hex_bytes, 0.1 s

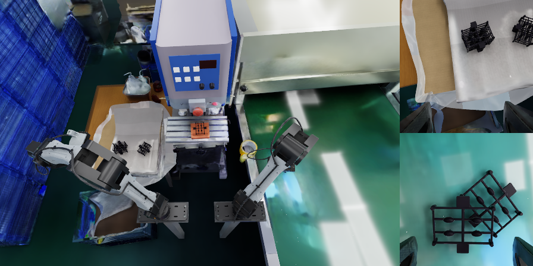R 408 1056 433, 24 95 22, 97 -21 -16, 82. L -488 822 399, 9 84 53, 99 -1 -16, 60. Camera 1106, -1 85 52, 100 1 0

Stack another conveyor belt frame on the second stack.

7E67F184B7FF815806291800800800800800800601
